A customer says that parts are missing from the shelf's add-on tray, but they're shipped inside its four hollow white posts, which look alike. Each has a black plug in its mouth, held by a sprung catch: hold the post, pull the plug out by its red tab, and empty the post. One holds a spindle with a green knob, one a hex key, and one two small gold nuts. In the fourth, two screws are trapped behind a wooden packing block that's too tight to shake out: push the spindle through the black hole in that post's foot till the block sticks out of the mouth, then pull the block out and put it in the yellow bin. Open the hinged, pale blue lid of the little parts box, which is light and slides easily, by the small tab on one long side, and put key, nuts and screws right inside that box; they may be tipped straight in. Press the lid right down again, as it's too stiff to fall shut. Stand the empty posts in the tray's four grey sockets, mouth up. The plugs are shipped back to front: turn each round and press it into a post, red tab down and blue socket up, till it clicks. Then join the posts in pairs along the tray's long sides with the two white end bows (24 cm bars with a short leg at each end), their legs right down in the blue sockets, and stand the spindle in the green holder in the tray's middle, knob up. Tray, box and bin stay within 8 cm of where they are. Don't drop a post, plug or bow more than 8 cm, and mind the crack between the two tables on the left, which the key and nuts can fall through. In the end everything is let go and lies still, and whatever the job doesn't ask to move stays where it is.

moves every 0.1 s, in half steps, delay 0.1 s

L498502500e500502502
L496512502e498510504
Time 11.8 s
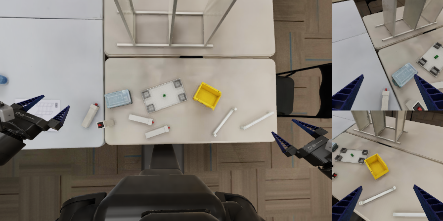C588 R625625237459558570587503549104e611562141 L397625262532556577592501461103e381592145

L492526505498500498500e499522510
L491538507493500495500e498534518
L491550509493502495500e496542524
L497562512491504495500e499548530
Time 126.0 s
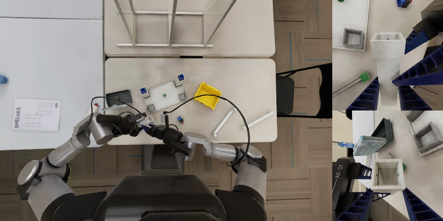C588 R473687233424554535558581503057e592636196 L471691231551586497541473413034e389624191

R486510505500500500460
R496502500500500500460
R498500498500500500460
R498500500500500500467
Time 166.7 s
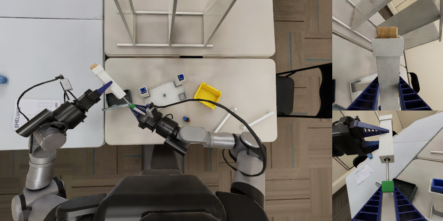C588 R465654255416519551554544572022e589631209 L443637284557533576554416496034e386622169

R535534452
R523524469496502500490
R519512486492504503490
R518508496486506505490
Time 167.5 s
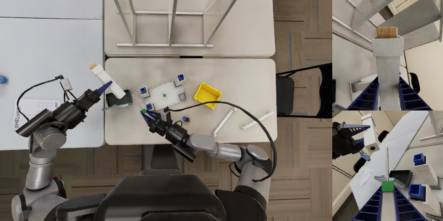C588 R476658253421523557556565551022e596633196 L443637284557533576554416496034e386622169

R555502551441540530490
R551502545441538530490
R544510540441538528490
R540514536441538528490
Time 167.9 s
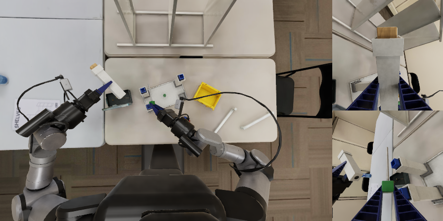C588 R488658265435537566544590494022e596635192 L443637284557533576554416496034e386622169

R533520529439538530490
R529526527441538528490
R526534521441538528490
R524534520441538528490
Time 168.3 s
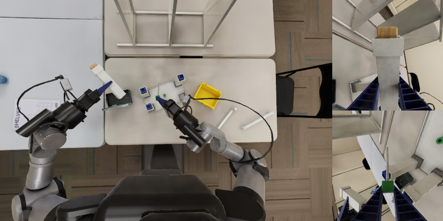C588 R494662270443551564518584449022e593637193 L443637284557533576554416496034e386622169

R524536520439538528490
R522534520439538528490e465520508
R522534522441538528490e465518510
R522534520439538528490
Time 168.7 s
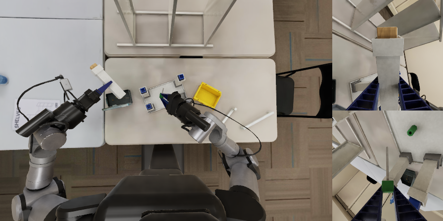C588 R499670274447568551478547414022e587640195 L443637284557533576554416496034e386622169

R522534520442536526490
R520530520446534526490
R515524512460524518490
R511516509475516513490
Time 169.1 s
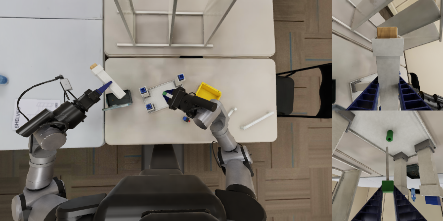C588 R503676278444575536452507413022e582641198 L443637284557533576554416496034e386622169

R502510502487508507490
R502506498
R498502496
R498502496
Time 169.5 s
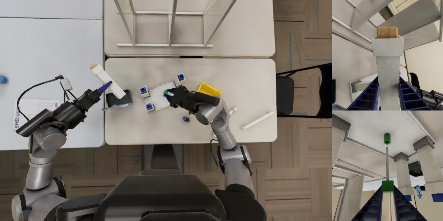C588 R504677279443575534449500414022e582641200 L443637284557533576554416496034e386622169

R498504496
R497504494
R498502496
R498502496
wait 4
R500502500500498496490
R498502502497498492490
R499506506
R498514504
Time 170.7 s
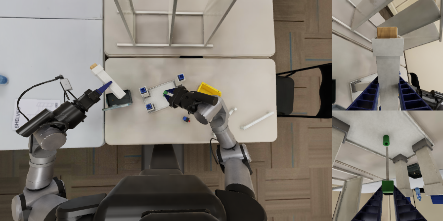C588 R503678279445577533449500414022e581641201 L443637284557533576554416496034e386622169

R500520502
R500522500
R502526500
R502530500
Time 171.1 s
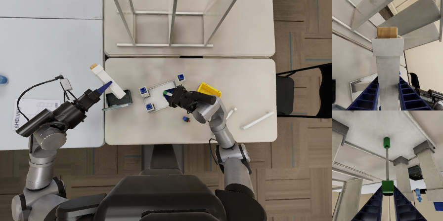C588 R503682279445577533450501414022e580642200 L443637284557533576554416496034e386622169

R502530500
R500530500
R500520500
R502508498
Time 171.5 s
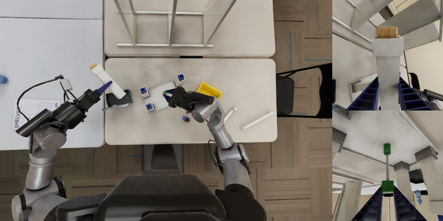C588 R503687279445577533450501414022e580642199 L443637284557533576554416496034e386622169

hold
hold
R502500500500500498519
R502500500500500498519
R500500500500500500515
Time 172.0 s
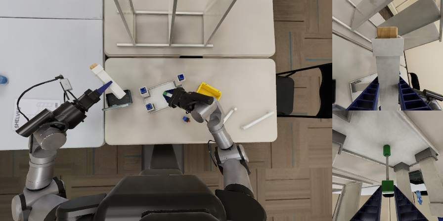C588 R503687279445577533449501414031e579643199 L443637284557533576554416496034e386622169

hold
hold
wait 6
R513480493 L508508481503516508490
R527458485 L516518462503530514490
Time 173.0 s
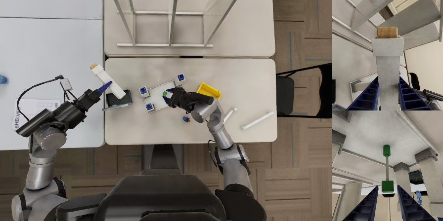C588 R504686278445577532450500414040e581642198 L445638282560533573556417491034e386622170

R524454481500498502500 L520532444502546524490
R516460480501496506500 L529542429505562532490
R501468472498492516500 L530544424505568534490
R490474463495488527500 L532546420505570534490
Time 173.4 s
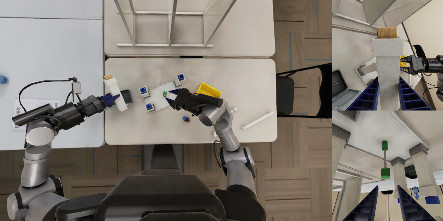C588 R507677274441575531452498412040e585641196 L451645269576543549562429467034e384620174

R476466444489480545500 L534544420506570536490
R466458427486474558500 L534544418506570536490
R466456423484474564500 L534544418508570535490
R461454416483470568500 L534544418505570534490
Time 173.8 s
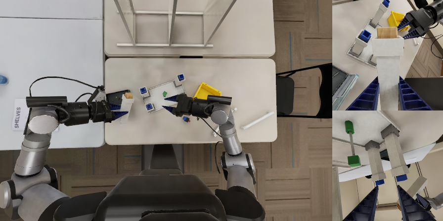C588 R499666258410543509478475406040e584643190 L459656249576565505549449429034e384615188

R464456419483470566500 L536540418505570534490
R464458423482472562500 L532538424507566531490
R472468445487480546500 L526528443504550522490
R480480464491486531500 L516518462502532516490
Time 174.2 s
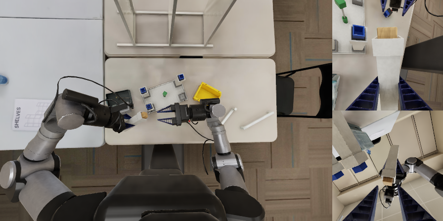C588 R491657243401500488511462408040e576647189 L465664234556580477521460411034e387614201

R490490483495492515500 L506510481503516508490
R496500496 L501502494
hold
hold
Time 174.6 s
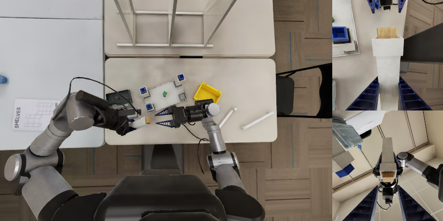C588 R490656241401494485517461410040e572648190 L466665232551582474516461409034e389615204

hold
R479496494
R461496492
R457496490
R463498492
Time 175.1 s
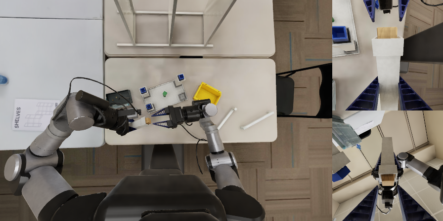C588 R484655240401494484517461409040e571649189 L466665232551582474516461409034e389615204

R479500494500500500460e504498502
R494500497500500500460e510496503
R500502500500500498475
R500502500500500500475
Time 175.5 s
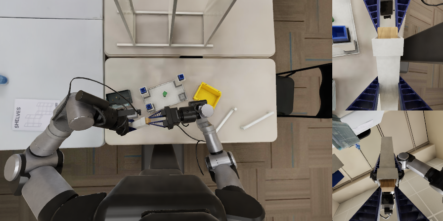C588 R482655239401493484517461410026e570649189 L466665232551582474516461409034e389614204

R500502500500500500475
hold
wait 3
R517496504
R531488511
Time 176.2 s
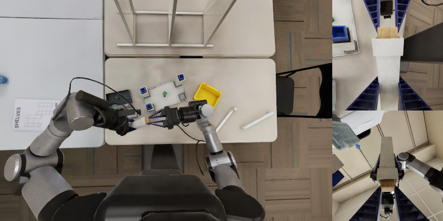C588 R482655239402493484517461410026e571648190 L466665232551582474516461409034e389614204

R550480519
R557474522
R559472524 Le494486505
R559472524 Le494484505
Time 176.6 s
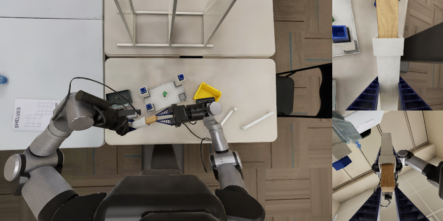C588 R492651242401494484517461410026e576646191 L466665232551582474517461409034e389614204

R553480523508502497490
R546490521515502492490
R557502524537502484490 L482498520505496506490
R572514531554504476490 L460498540511490513490
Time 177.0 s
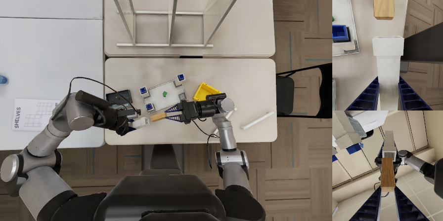C588 R503649247401500485515469406026e582643194 L465665232551583475517462409034e388612204

R582518538563506469490 L429496570520484522490
R588520539567506467490e562460500 L411494588525482526490
R590518535569500469490e558458498 L403494594527480527490
R588524531569494467490 L401494595527478527490
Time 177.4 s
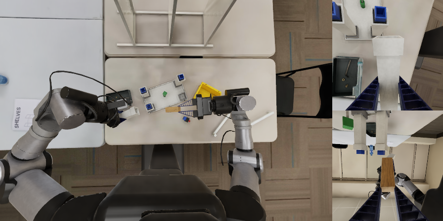C588 R523655256405532496511520403026e594635196 L447664250535593496535483408034e385605204

R585522527567488467490 L403496590525480528490
R583520524567484469490 L405500588523484526490
R579520522565478469490 L410524568514494523490
R578522520563474467490 L415544551506504521490
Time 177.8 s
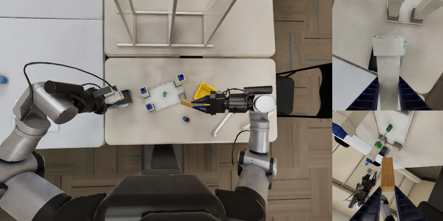C588 R542661261416554507532560427026e602628195 L426666268516598515545506411034e384602204

R573520523561470466490 L422572526496516519490
R567518523557466464490e528464503 L431590511490524517490
R561518526555460464490e525462511 L435604497483526514490
R559522528550456463490 L441606490481530512490
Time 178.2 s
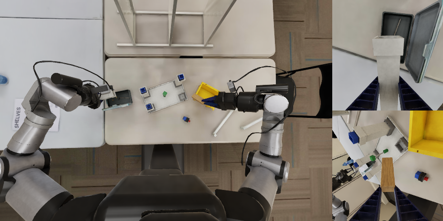C588 R555665265428568514561571465026e606623196 L413681271507599508530506405034e386605207

R555524528548456461490 L453580491485522510490
R553522529548456461490 L469552495491514507490
R547520527544458463490 L484520504498506502490e503490512
R545520526543460465490 L494504501e497482508
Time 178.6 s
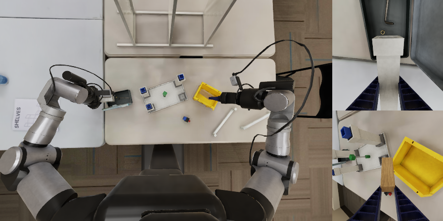C588 R568670272445581521584553514026e609618197 L406696269502600498515498401034e391610210

R532532515530470475490 L490496505
R519544506518482484490 L496500502
R506560501507492493490 L496498502
R498572496 L496498502
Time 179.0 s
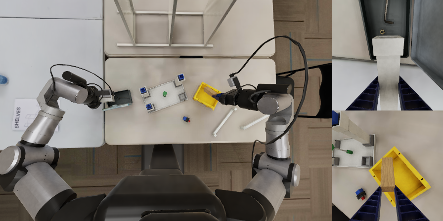C588 R575680276455585528586532539026e609620195 L405696269502600498515498401034e390608211

R496576496 L496498502
R498578496 Le499484508
R498566496 Le499484508
R498554496
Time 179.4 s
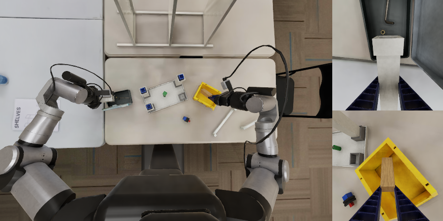C588 R575695275455585528586532539026e606624194 L405696269502600498515498401034e390607211

R498528498
R496508500
R496498502
R496498502
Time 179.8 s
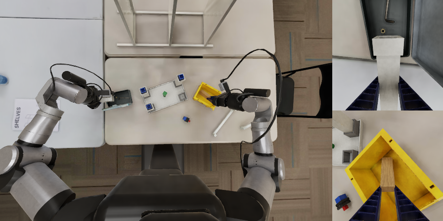C588 R575698275455585527586533539026e604626194 L405696269502600498515498401034e390607211

R496498502
R496498502
R496500500
hold
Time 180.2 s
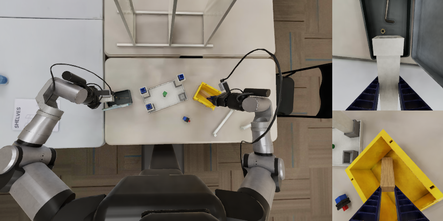C588 R574698275455585528586533539026e604626195 L405696269502600498515498401034e390606212

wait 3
R500500500502498500516 L504500500498500516490
R500500500502498500516 L506498501495500531490
R500500500500500500512 L520498502493504533490
L512496503494502535490
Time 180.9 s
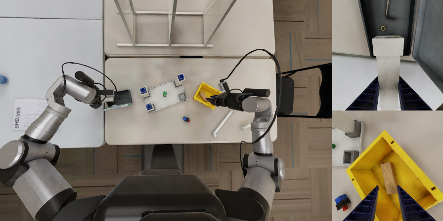C588 R574698275455585528586533540040e604626194 L405696269487599496517498401034e393607215

L512494503495502527490
L508492501496502519490
L504492500498500516490
L508492501498500516490
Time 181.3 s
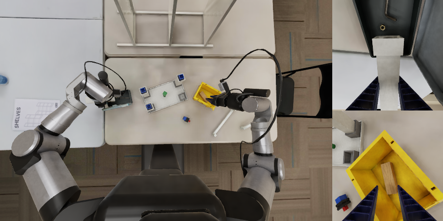C588 R574698275455585528586533540040e604626194 L406694270468595493517498401034e401609222

L508492501496502519490e529490529
L506492501496502519490e531486529
L502490504498502518490
L504490502498500518490
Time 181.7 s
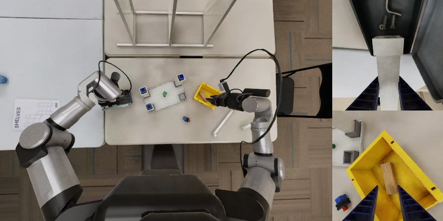C588 R574698275455585528586533540040e604626194 L407692270456589491517498401034e407608227

L506490499496500519490
L506490501496500519490
L506490501498500516490e537488524
L506492501498502516490e535482525
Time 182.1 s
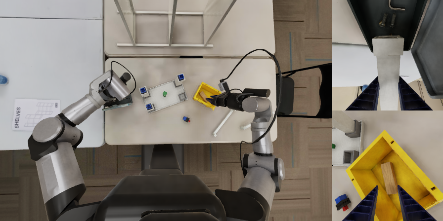C588 R574698275455585528586533540041e604626194 L409690270444582488518498402034e414609231

L496492502499502512490
L492496499
L488496497
L490496497e492478505
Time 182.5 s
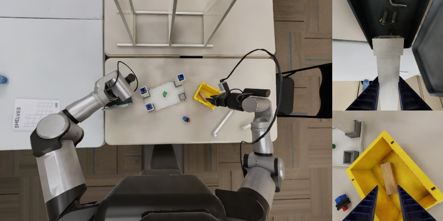C588 R574698275455585528586533540041e604626194 L407689270440579488518499402034e417606234

L490498497e493474507
L486492501
L490496497
L492496497
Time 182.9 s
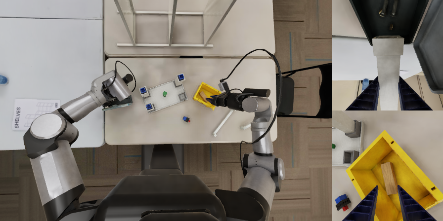C588 R574698275455585528586533540041e604626194 L405688270440579488518499402034e415603234

L496498498
Le500490504
Le502490504
hold
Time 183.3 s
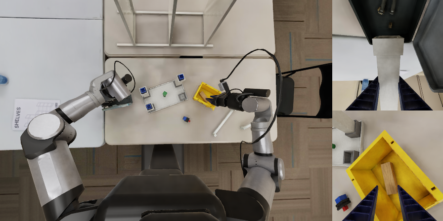C588 R574698275455585528586533540041e604626194 L404688269440579488517499402034e414602234

hold
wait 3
R511478493 L483488496
R521456486 L469474493
R523452488 L473474495
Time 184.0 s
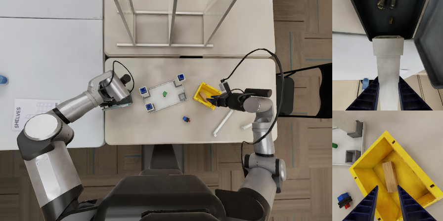C588 R576694274455585528586533540041e606625193 L400685268440579488518498402034e413600234

R513460489502502502500 L488480499
R497466492505504506500 L496486500500502496490e494470503
R485470493505506506500 L502488502e496468504
R458456498513510513517 L509484507504502498490
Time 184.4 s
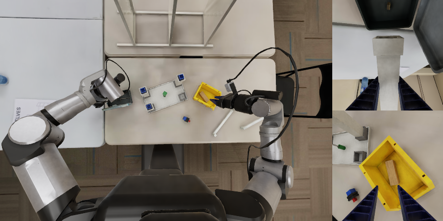C588 R575686272453583531586534538041e608623188 L399682268441580488517498401034e409595233

R438440500520514518517 L519488506503500494490
R415426497523518524509 L547476511507500485490
R401412498527520527500 L574464516510500479490
R401412496529518527500 L599450522511502473490e503452506
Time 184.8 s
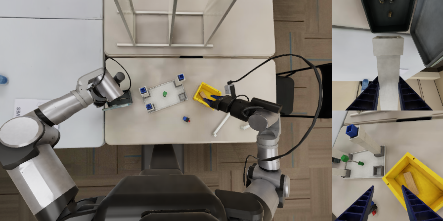C588 R561673273447570548584542534057e608626178 L406678269447584491518500402034e409591233

R407416496527518525500 L611444525513502469490e505448506
R431438495520514518500 L616440528517502468490
R453458495513508513500 L617440526515502468490
R478480496505504506500e497502488 L617440526515502466490
